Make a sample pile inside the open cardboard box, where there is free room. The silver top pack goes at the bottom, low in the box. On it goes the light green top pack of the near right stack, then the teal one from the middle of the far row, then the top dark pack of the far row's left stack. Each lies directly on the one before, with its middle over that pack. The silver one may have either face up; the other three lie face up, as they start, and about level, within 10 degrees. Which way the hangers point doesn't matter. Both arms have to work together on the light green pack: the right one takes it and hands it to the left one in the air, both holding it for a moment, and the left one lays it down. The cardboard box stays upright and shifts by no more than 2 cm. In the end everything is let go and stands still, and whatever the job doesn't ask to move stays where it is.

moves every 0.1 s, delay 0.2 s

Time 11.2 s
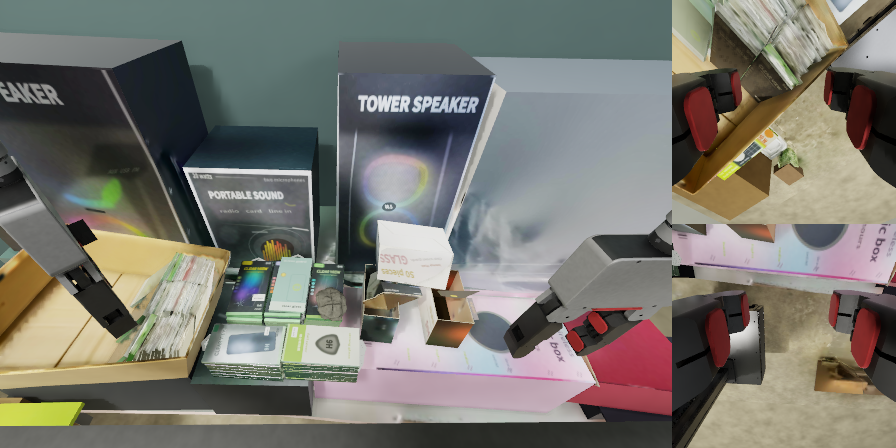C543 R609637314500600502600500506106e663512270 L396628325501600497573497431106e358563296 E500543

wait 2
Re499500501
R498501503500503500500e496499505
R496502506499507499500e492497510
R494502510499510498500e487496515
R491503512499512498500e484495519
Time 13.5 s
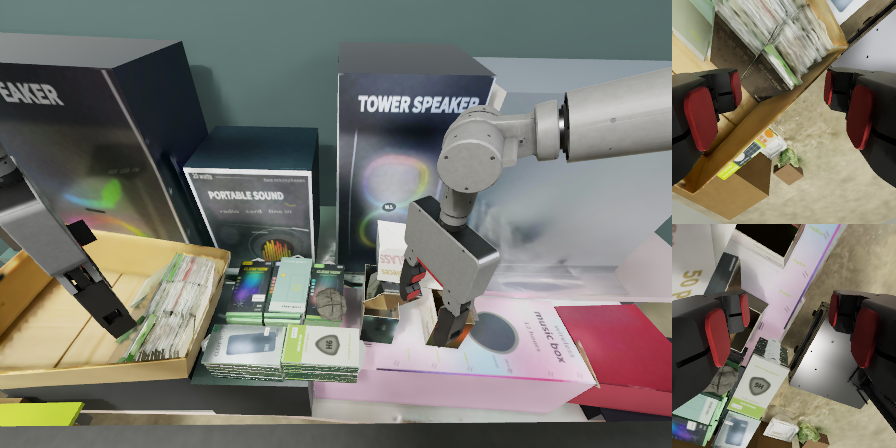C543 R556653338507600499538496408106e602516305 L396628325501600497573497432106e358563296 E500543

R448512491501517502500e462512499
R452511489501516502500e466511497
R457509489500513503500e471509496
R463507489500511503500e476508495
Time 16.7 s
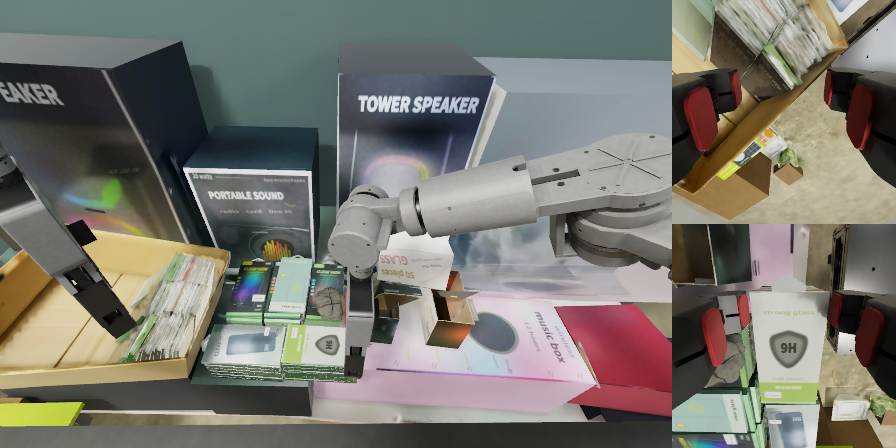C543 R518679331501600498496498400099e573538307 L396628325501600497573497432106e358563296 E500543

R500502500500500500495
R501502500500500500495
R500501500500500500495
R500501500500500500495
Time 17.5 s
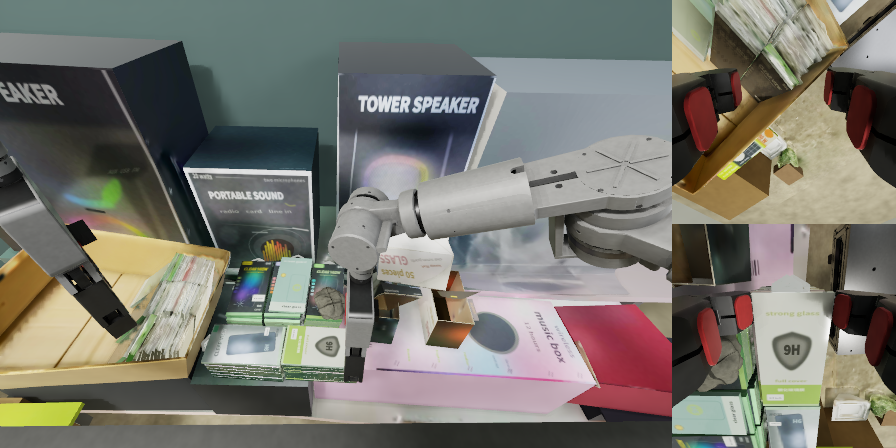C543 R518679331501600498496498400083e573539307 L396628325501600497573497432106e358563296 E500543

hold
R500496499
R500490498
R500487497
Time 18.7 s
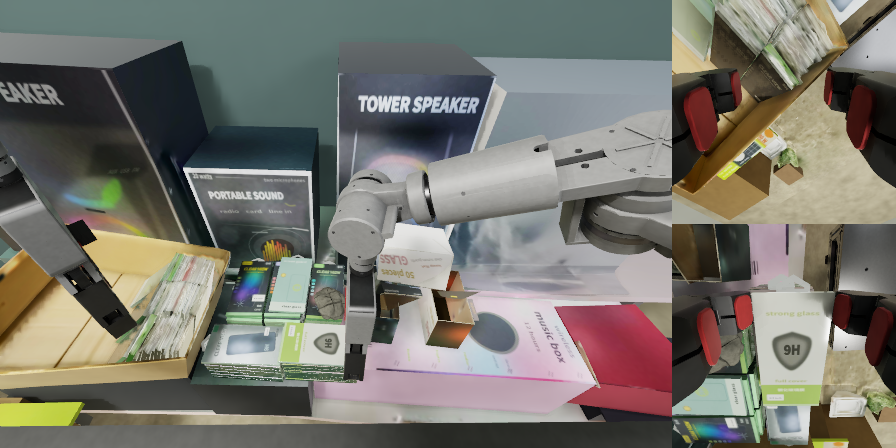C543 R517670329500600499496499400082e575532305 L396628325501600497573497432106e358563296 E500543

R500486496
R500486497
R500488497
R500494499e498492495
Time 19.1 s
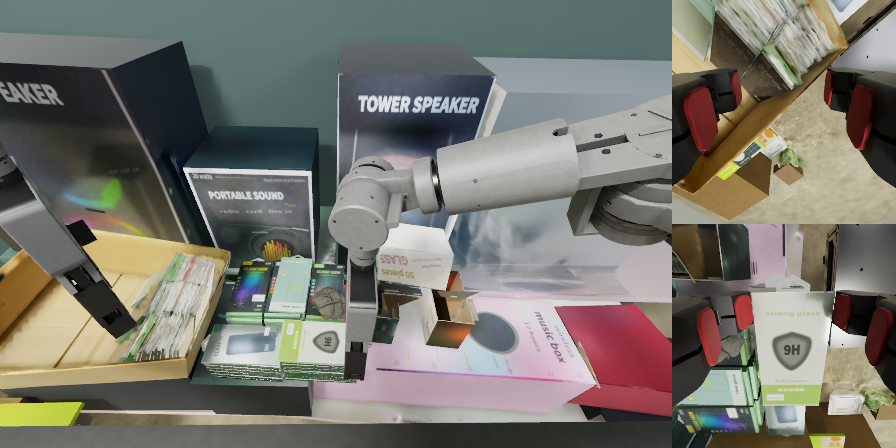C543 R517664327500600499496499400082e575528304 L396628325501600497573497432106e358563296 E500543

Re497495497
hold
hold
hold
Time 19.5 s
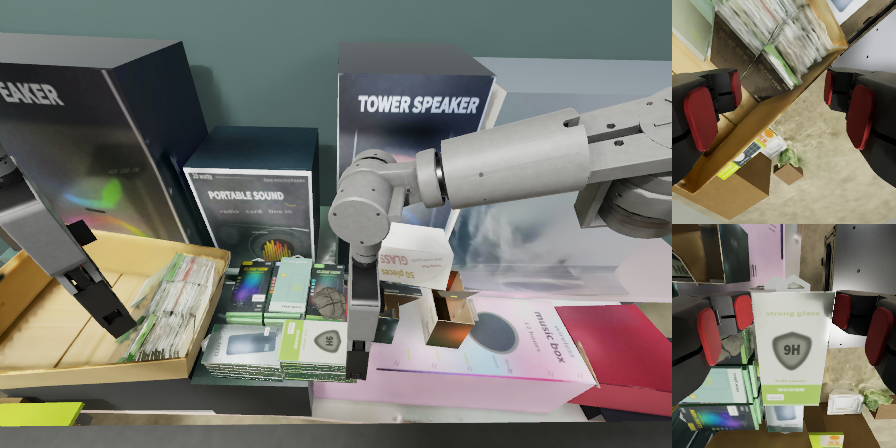C543 R518662326501600498496498400082e576525303 L396628325501600497573497432106e358563296 E500543

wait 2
R506496500e505495500
R522486500e518483498
R538475499e532470495
R545470496e539464491
R540472492e537467488
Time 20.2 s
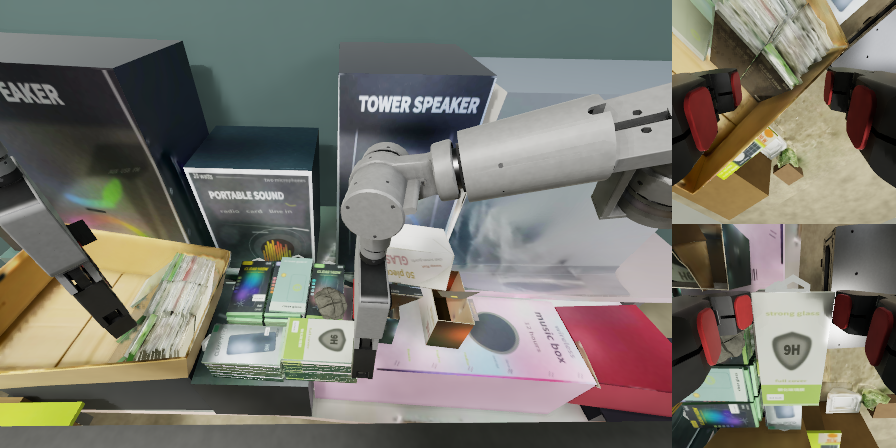C543 R523658326500600498496498400082e580521302 L396628325501600497573497432106e358563296 E500543

R526480493e525478490
R511491497e511491495
R502498500
hold
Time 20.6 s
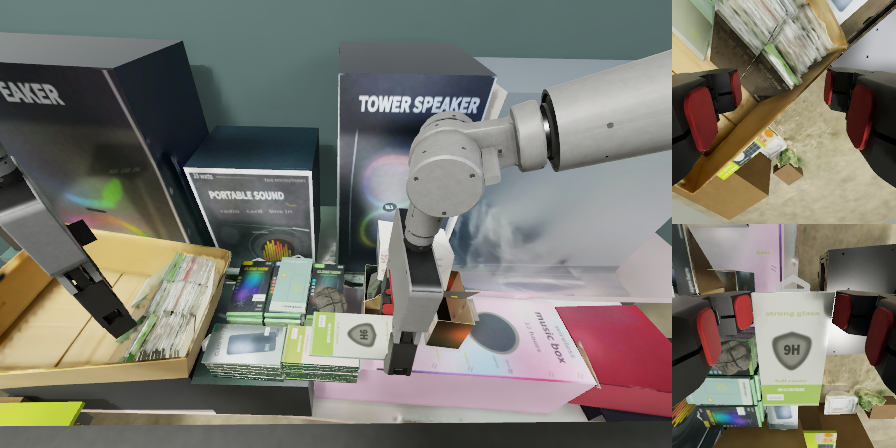C543 R537649324501600498496498400082e592510299 L396628325501600497573497431106e358563296 E500543

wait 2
L522500500500510500500e512497508
L561498497501527500500e534489522
L569497493501531499500e539487523
L536498495500517499500e521493511
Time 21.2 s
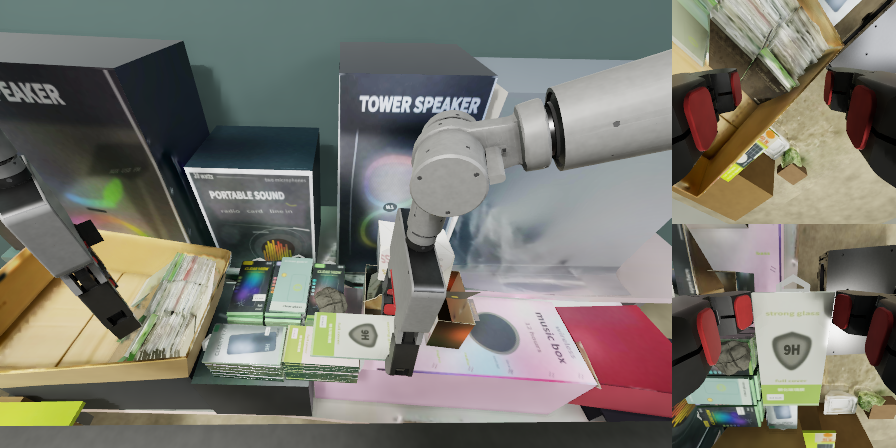C543 R537649323501600498496498400082e593509299 L403628325500600497565498424106e361562298 E500543

L507500499500504500500
hold
hold
hold
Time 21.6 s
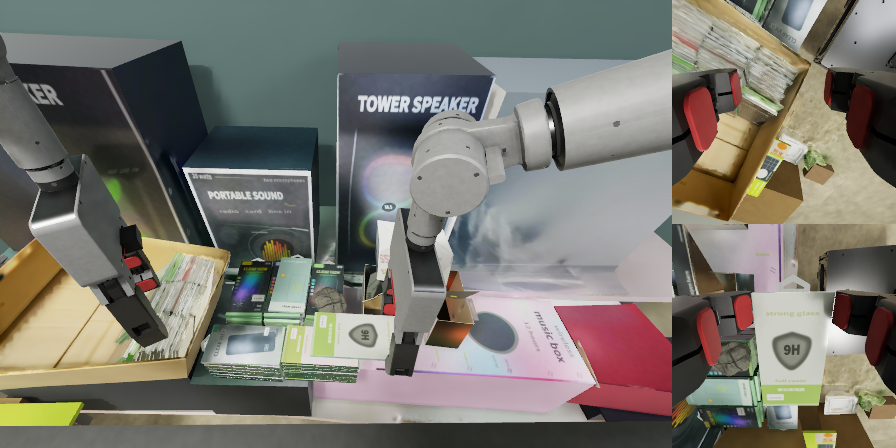C542 R532647325501600498495498400082e588507300 L412625326501600497546497411106e365558307 E500543

L504503501500501500500e504502502
L515513502499507501500e514509506
L529527503498514501500e527518510
L544539504498520500500e537527511
L554546502498525500500e547532510
L562550498499529500500e554535506
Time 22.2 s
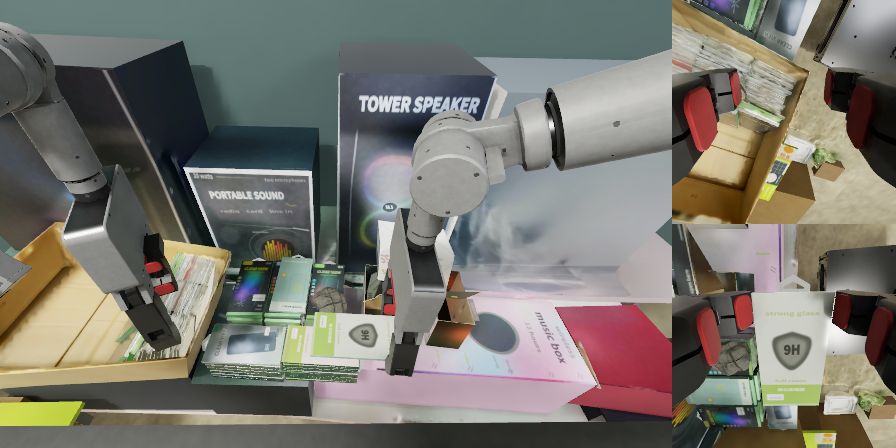C543 R537649323501600498496498400082e593509299 L425635325499600496534497406106e378565306 E500543

L568549494500531500500e557535501
L570545491501530499500e557533496
L567538489502528498500e552530491
L559530488503525497500e544524489
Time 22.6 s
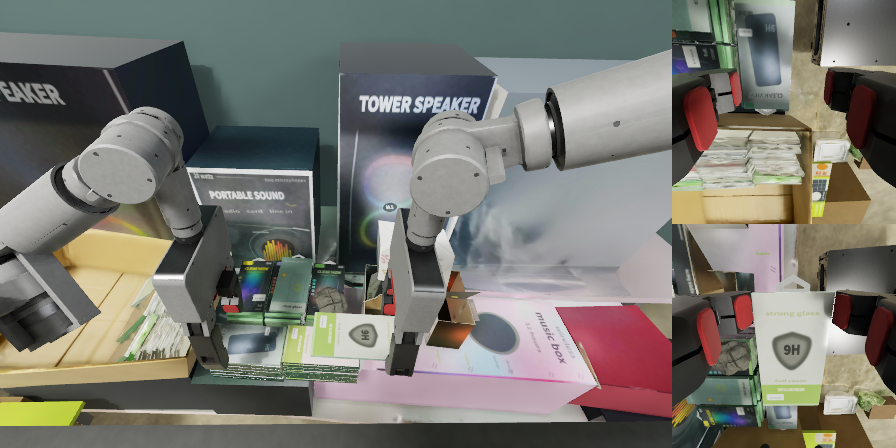C543 R537649323501600498496498400082e593509299 L451655324497600496493495400106e398579308 E500543

L548520489503520498500e534517490
L529511493501511499500e522509493
L512503498500504499500e508504497
L502500500
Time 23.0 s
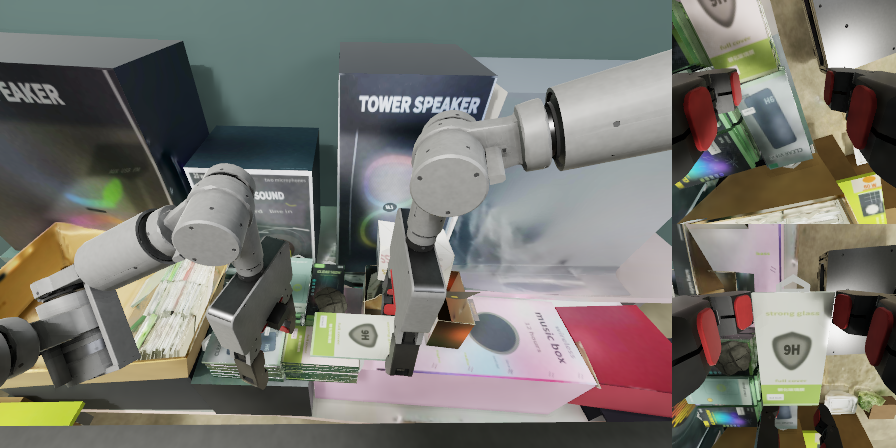C543 R537649323501600498496498400082e593509299 L473666320499600500461499408106e415588305 E500543

hold
hold
hold
hold
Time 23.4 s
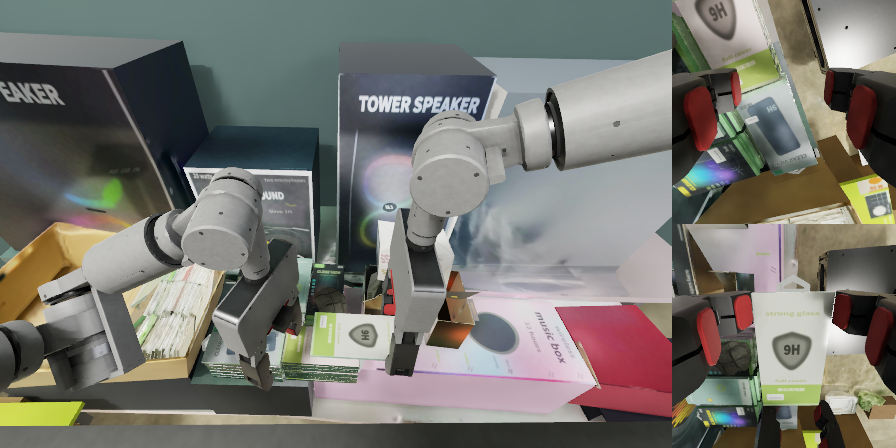C543 R537649323501600498496498400082e593509299 L475666320500600500459500409106e417589304 E500543

L501506499
L501512498
L501514498501499500500
L501514498e505517491
L501512498e508517490
L500512498
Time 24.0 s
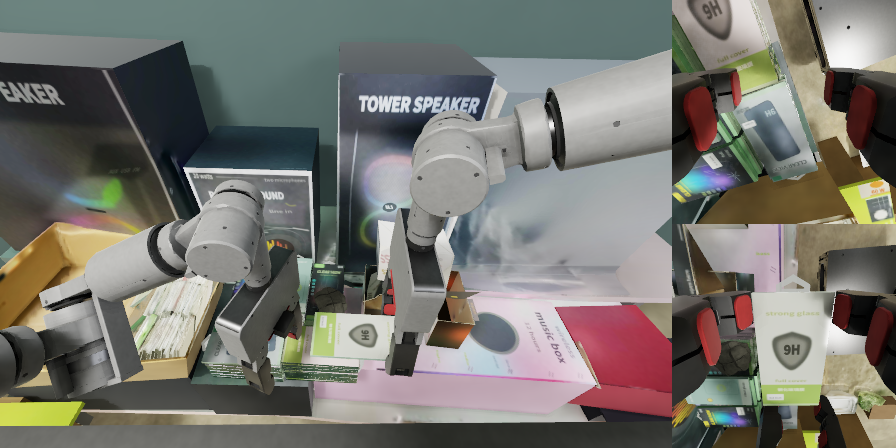C543 R537649323501600498496498400082e593509299 L475671320500600500460500408106e416592303 E500543

L500513499
L500510500
L498507500
L496507499e503512492
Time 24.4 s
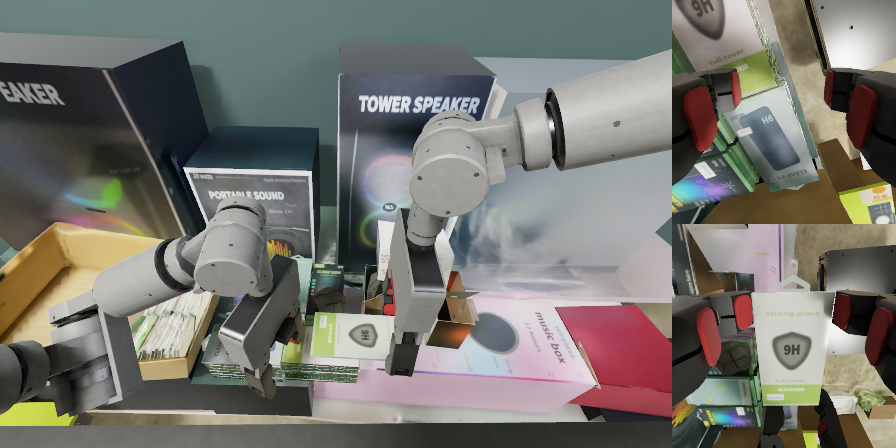C543 R537649323501600498496498400082e593509299 L475676319500600500460500408106e417597300 E500543

L492505495e502515490
L490502491
L489501490
L492500493
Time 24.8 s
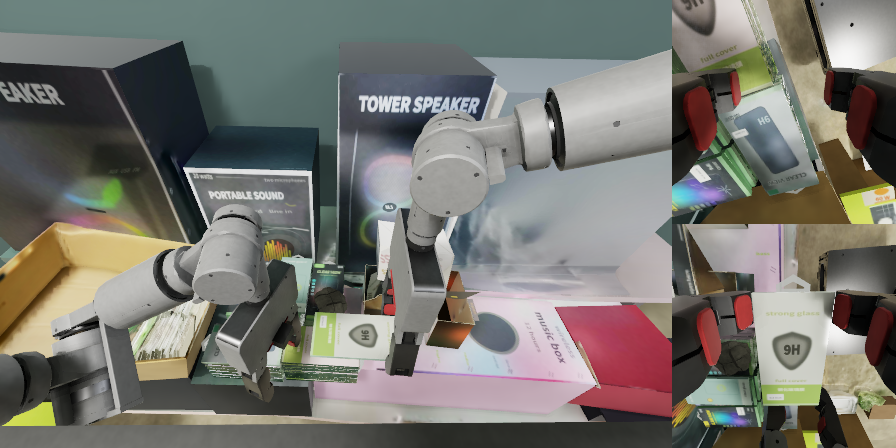C543 R537649323501600498496498400082e593509299 L473678318500600501459501409106e417601298 E500543

L492500492
L490500490
L489501489
L492501489
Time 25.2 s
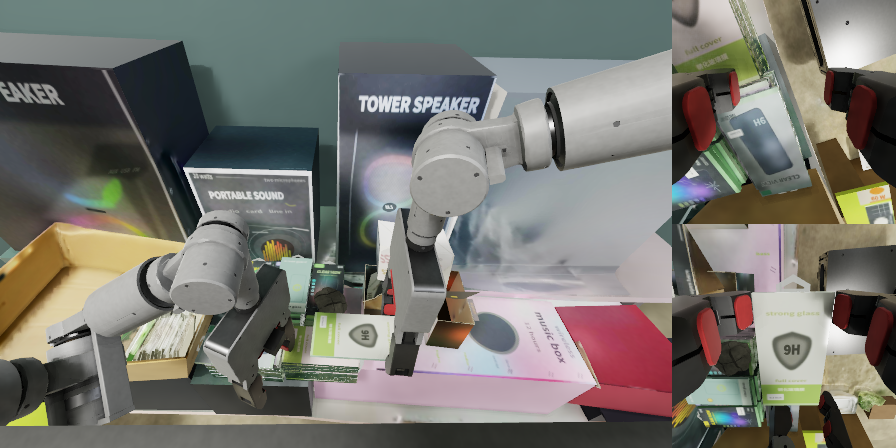C543 R537649323501600498496498400082e593509299 L470678314500600501460501408106e414604296 E500543

L495500488
L496500488
L495501488
L495501488
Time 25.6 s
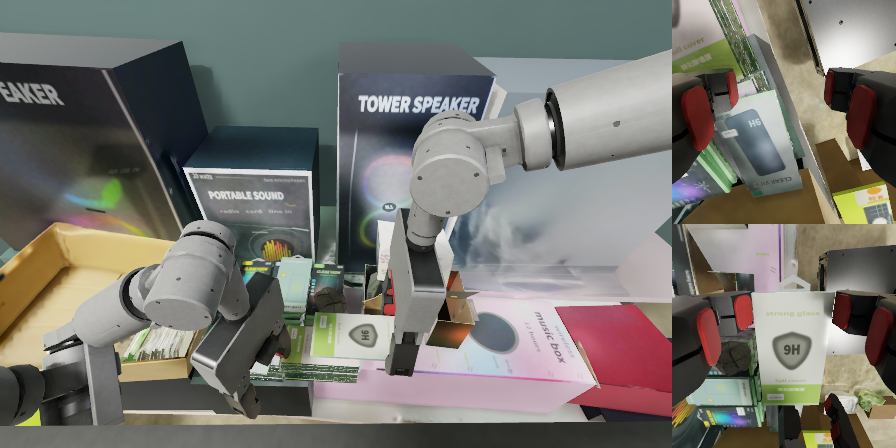C542 R532647325501600498495498400082e588507300 L463675312501600501458501409106e408604298 E500543

L495500488
L500500496
L505500506
L509498508
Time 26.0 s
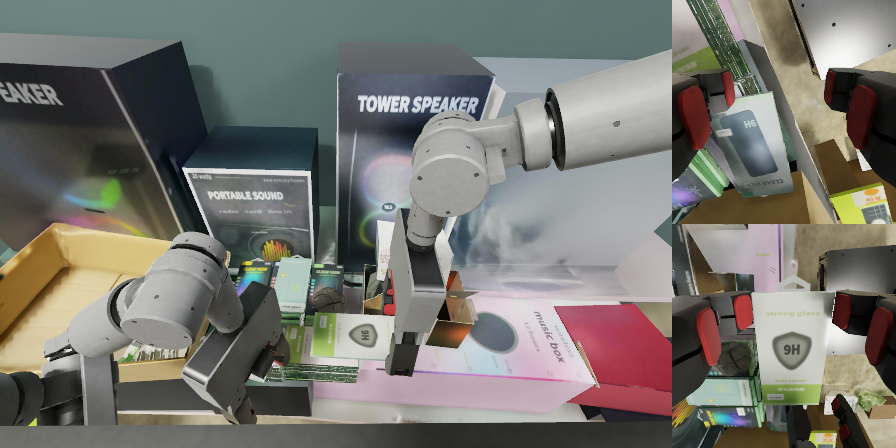C542 R532647325501600498495498400082e588507300 L462676307502600500456501410106e408606296 E500543

L511496507
L507492507
L504488507
L502487506
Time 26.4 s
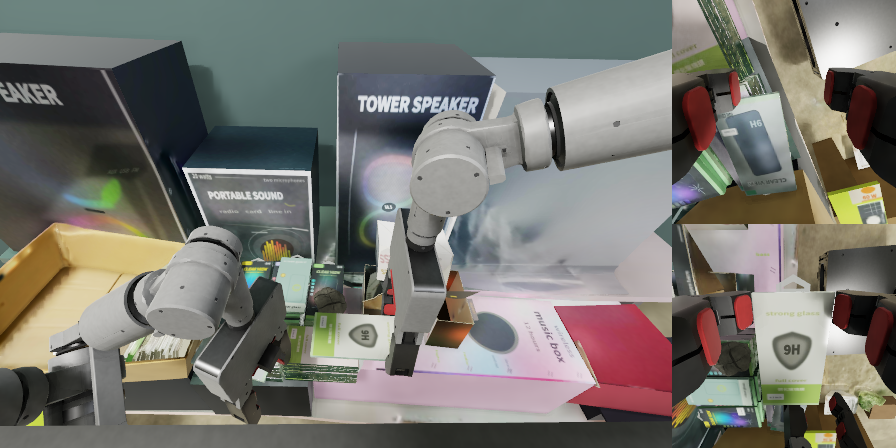C542 R532647325501600498495498400082e588507300 L464675310500600500459500409106e410604298 E500543

L498491508500499500500e496487510
L494496510500497500500e491489509
L493498511500497501500
L494498510500497500500
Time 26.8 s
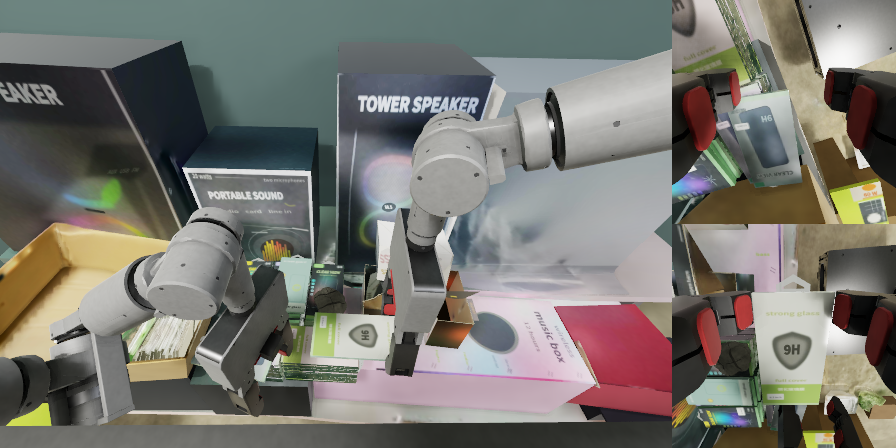C542 R532647325501600498495498400082e588507300 L465671313500600500460500408106e411600300 E500543

L494498508
L494499507500498500500
L496499506
L497499505500498500500
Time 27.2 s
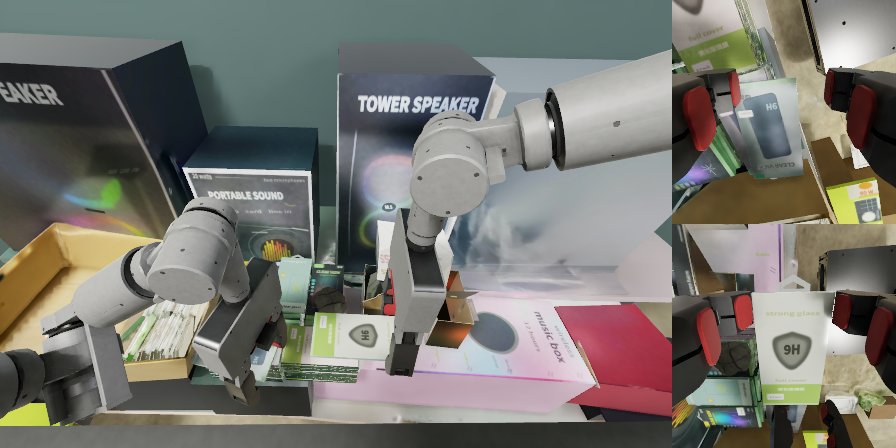C542 R532647325501600498495498400082e588507300 L462670317500600500464500407106e408598302 E500543

L497499505
L497499505
L497499505500499500500
L497499504e495495504
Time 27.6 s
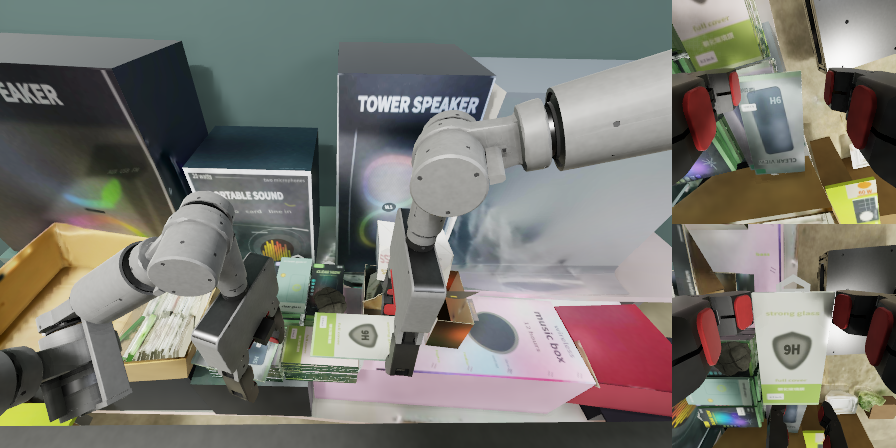C542 R532647325501600498495498400082e588507300 L460670319500600500466500406106e407598302 E500543

L497499503500498500500e495495504
L497499503
L498499503
L499499503
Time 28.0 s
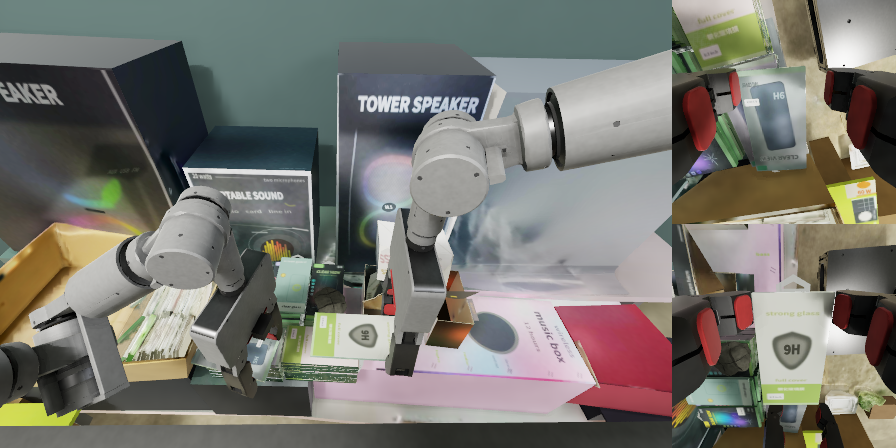C542 R532647325501600498495498400082e588507300 L459669321500600500467500405106e405596303 E500543

L499499503
L499500502500499500500
L499500502
L498499502
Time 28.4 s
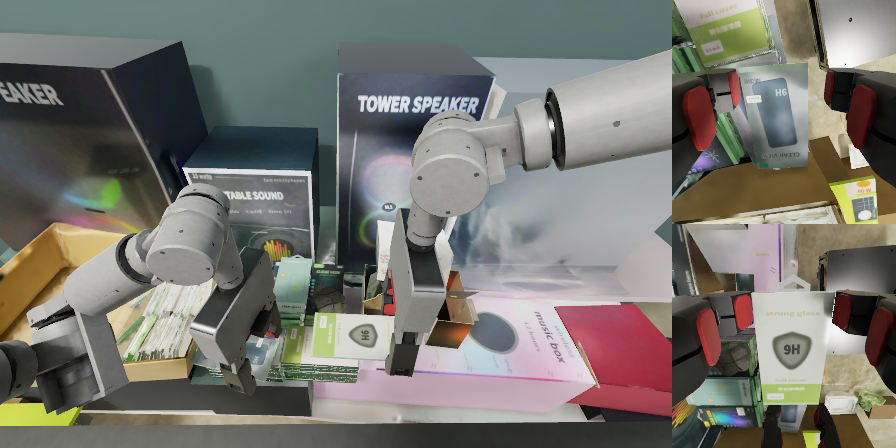C542 R532647325501600498495498400082e588507300 L458669322499600500468500405106e404596303 E500543

L498499502
L499500502500499500500
L499500502
L499499502
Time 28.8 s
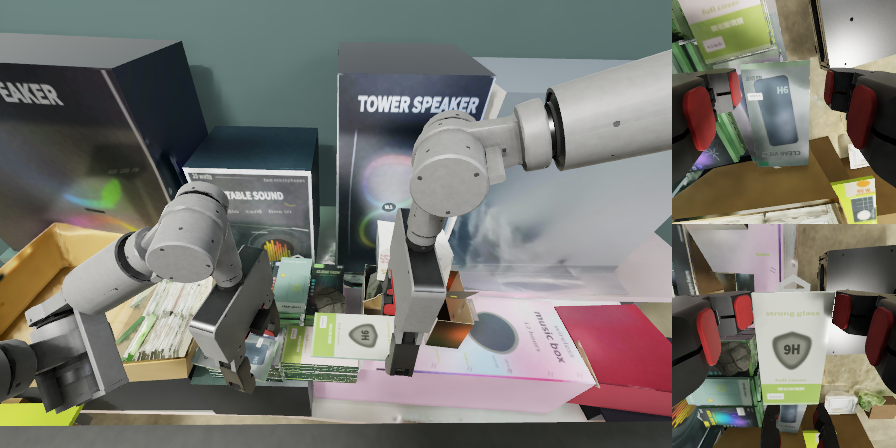C542 R532647325501600498495498400082e588507300 L458669323499600500469500405106e404595304 E500543

L499499502
L499500502500499500500
L498500502
hold
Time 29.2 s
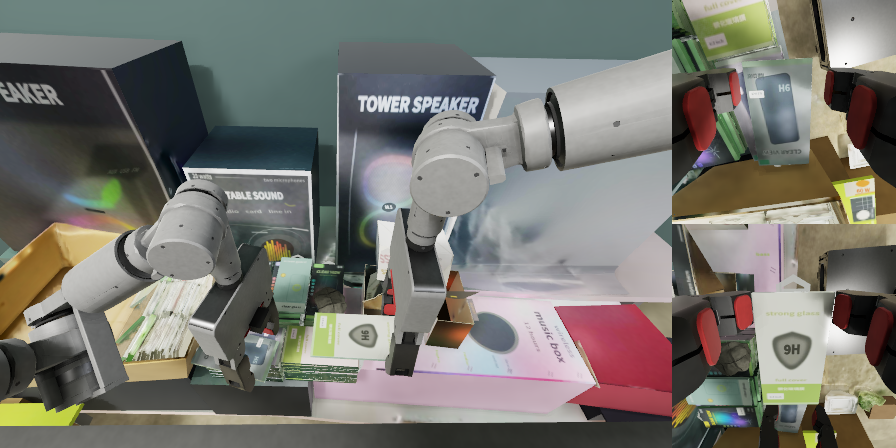C542 R532647325501600498495498400082e588507300 L457669324499600500470500405106e404595304 E500543

hold
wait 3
L502505500500499500500e502504498
L503516501499497500500e505512492
L503518501499497500500e505515490
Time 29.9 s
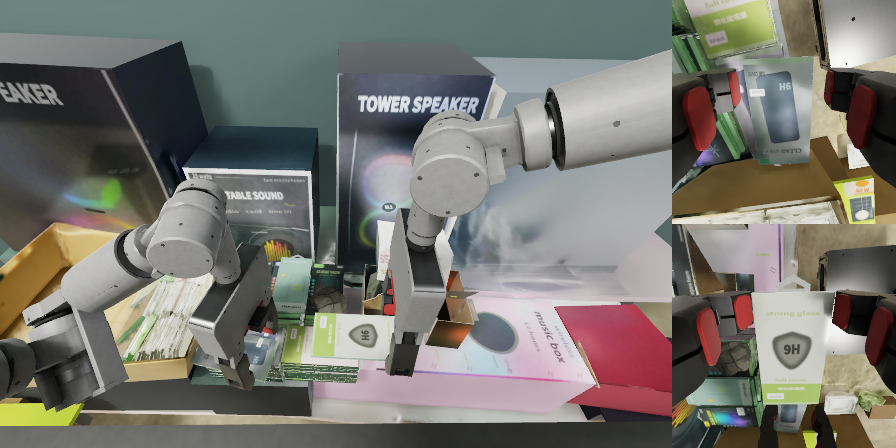C542 R532647325501600498495498400082e588507300 L457669324499600500471500404106e404596304 E500543

L502510500e502508495
L501502500
hold
hold
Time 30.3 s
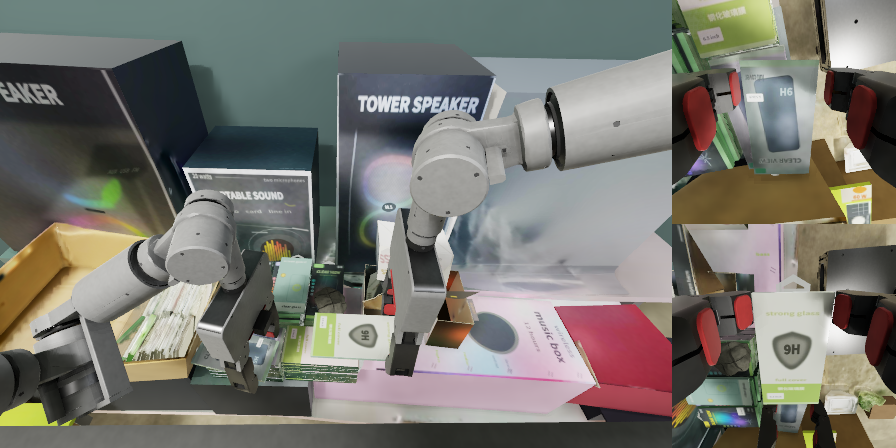C542 R532647325501600498495498400082e588507300 L457674324499600499473499404106e405599301 E500543

hold
L500502500
L500503500
L501502500
L501502500
L501502500
L501502500
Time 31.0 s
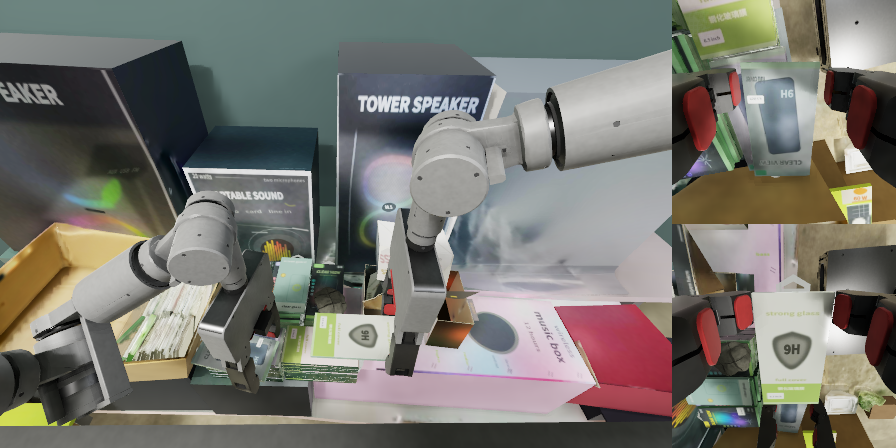C542 R532647325501600498495498400082e588507300 L458675325500600500474499404106e405599301 E500543

L500503500
hold
L500501500
L501502500
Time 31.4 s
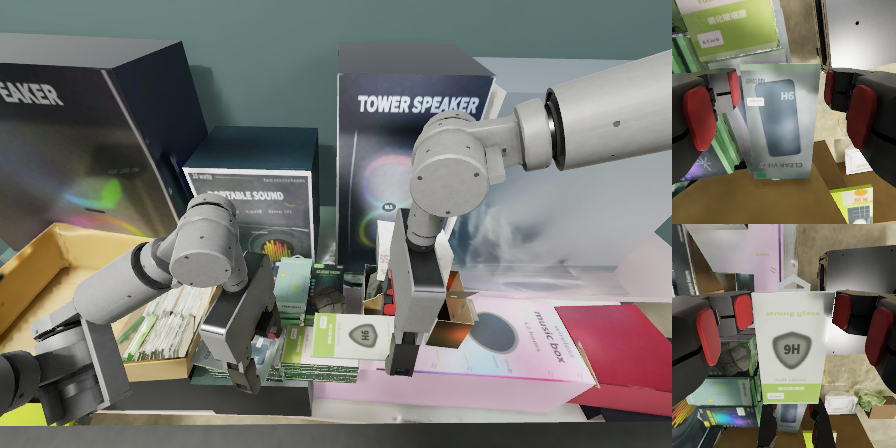C542 R532647325501600498495498400082e588507300 L458676325500600500474500404106e405600301 E500543

L500502500
L500502499
L500502500e502506496
L500502500e503506496
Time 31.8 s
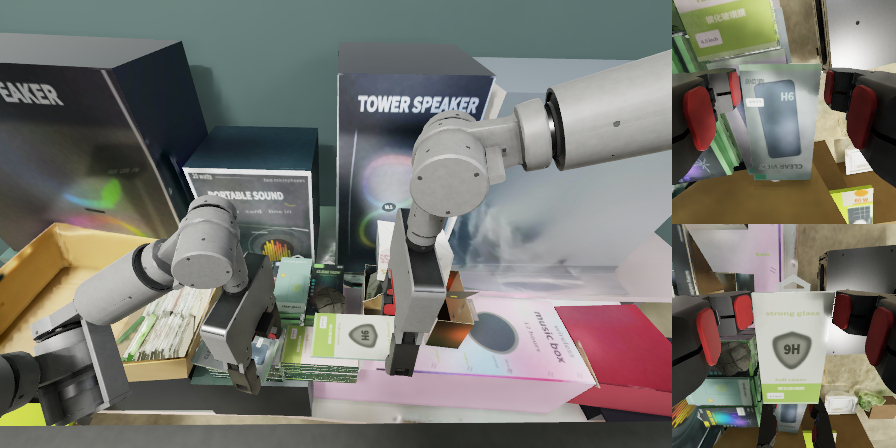C542 R532647325501600498495498400082e588507300 L458676324500600500474499404106e405600301 E500543

hold
hold
hold
hold
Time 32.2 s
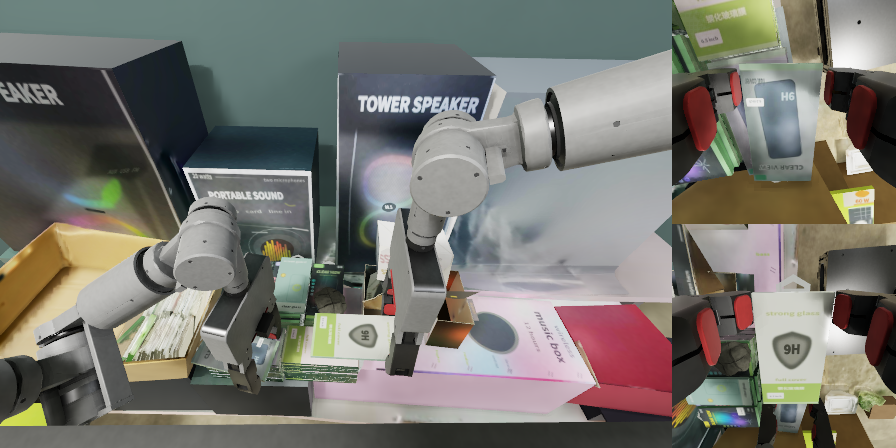C542 R532647325501600498495498400082e588507300 L458677325500600500474500404106e406601300 E500543

L500500500500500500495
L500500500500500500495
L500501499500501499495
L500501500500500500495
L500502499500500500495
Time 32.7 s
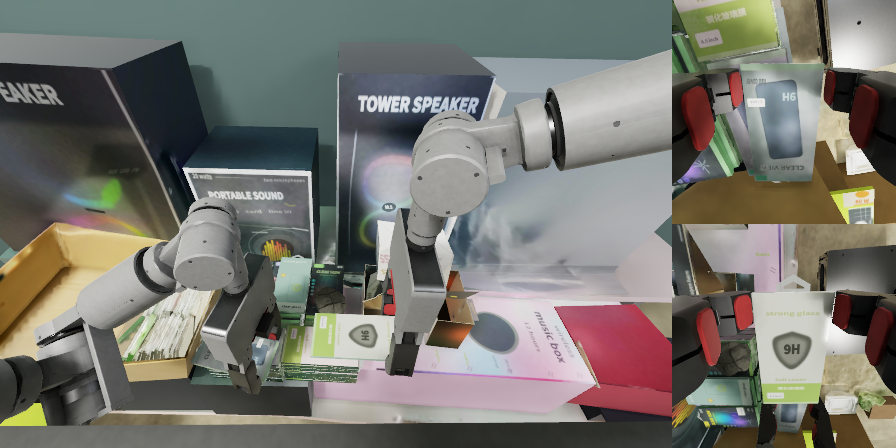C542 R532647325501600498495498400082e588507300 L459677325500600500473500404099e406601300 E500543

L500501500501500500495
L500500500500500500495 B500500500
L500500500500500500495
L500500500500500500495
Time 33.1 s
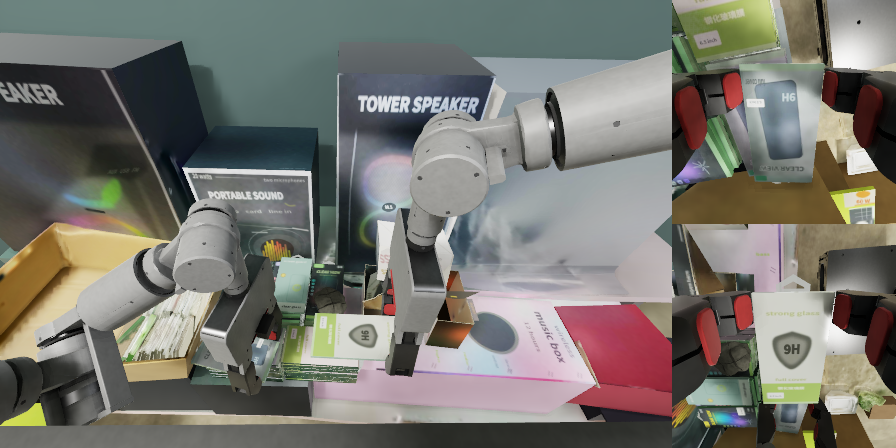C542 R532647325501600498495498400082e588507300 L459677324500600500473500404083e406602299 E500543

L500500500500500500495
L500500500500500500495
L502497500500500500508
L503494500
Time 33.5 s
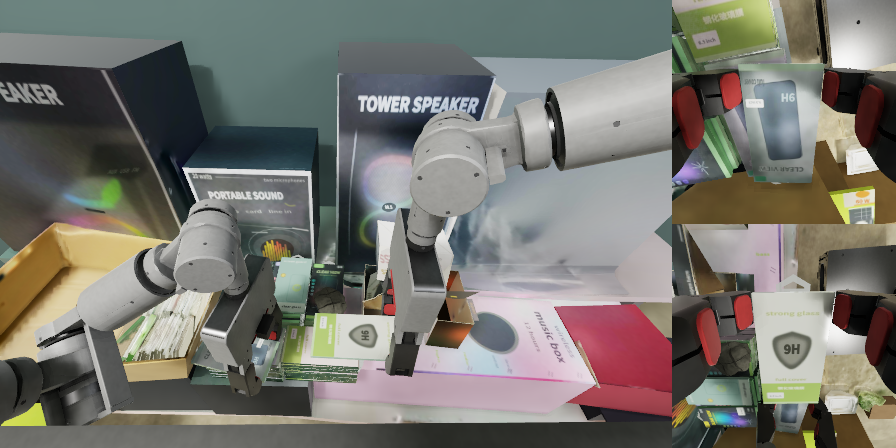C542 R532647325501600498495498400082e588507300 L459677324500600500473500404081e406602299 E500543

L505491500
L508489500
L510488500
L509489500
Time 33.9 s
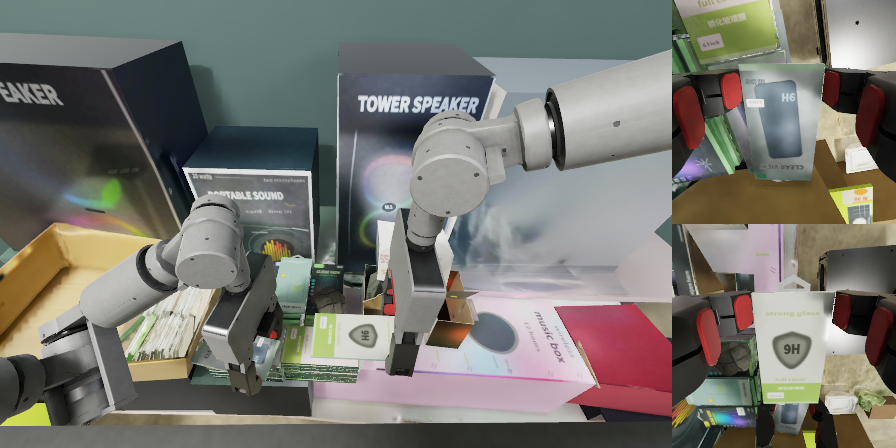C542 R532647325501600498495498400082e588507300 L460675324499600500473500404081e408600300 E500543

L505494500e500493504
L501498500e496496503
hold
hold
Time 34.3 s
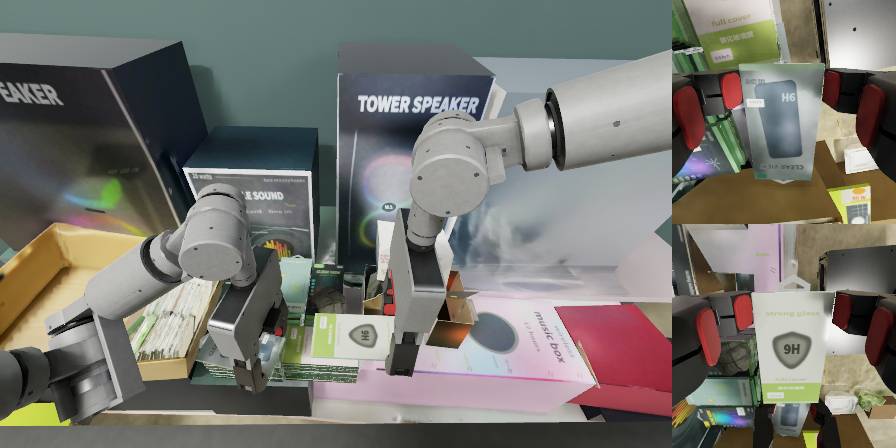C542 R532647325501600498495498400082e588507300 L463671324500600500473500404081e410597302 E500543

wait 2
L504493502e501494503
L512474505500498499500e507475512
L521452507501496499500e514453520
L526436504501495500500e519436521
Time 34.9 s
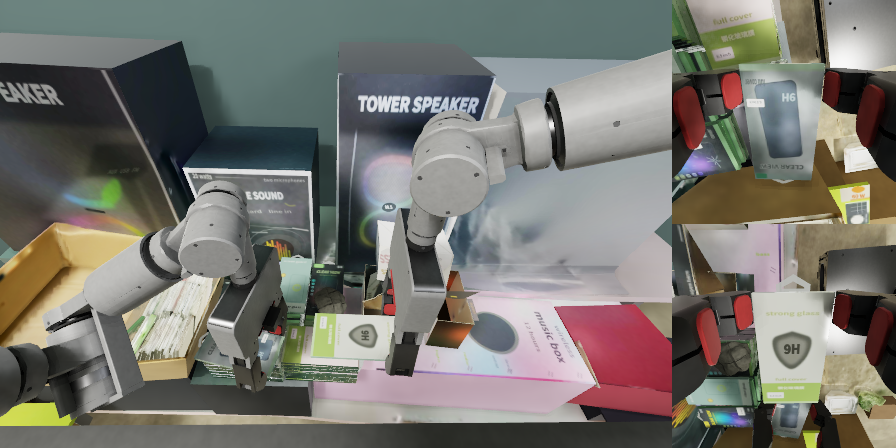C542 R532647325501600498495498400082e588507300 L463669325499600500474499403080e411593303 E500543

L525432498500494500500e521431516
L521441493500495500500e518440509
L513461493e512460503
L505484496e505483501
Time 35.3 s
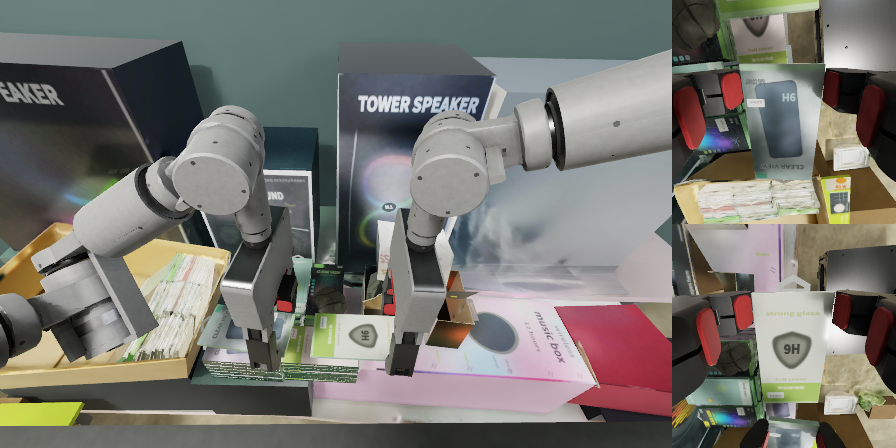C542 R532647325501600498495498400082e588507300 L473644325500600500482500402080e417572311 E500543

L501497499
hold
hold
hold
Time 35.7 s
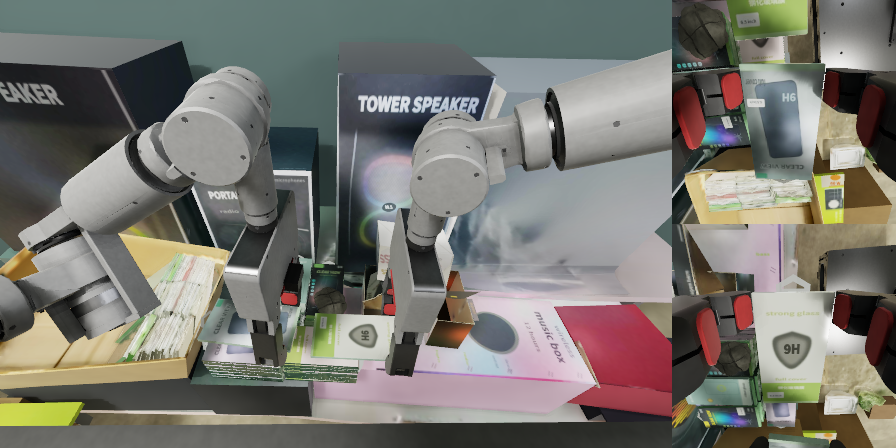C542 R532647325501600498495498400082e588507300 L476637324500600500482500402080e419563312 E500543

L495501506499498500500e497500501
L478503524499494500500e484500504
L453505545499489501500e467501507
L427506562499485501500e451501507
L402506570500482500500e438501505
L378505568500479500500e429500500
